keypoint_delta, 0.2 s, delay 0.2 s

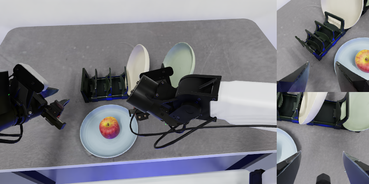R 54 444 295, -7 76 65, 98 -9 20, 63. L -208 403 284, 32 62 72, 77 27 -57, 39. Camera 607, 0 80 60, 100 0 0

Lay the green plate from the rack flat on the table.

R520491524552491529537491486 L500500500504501497497498502
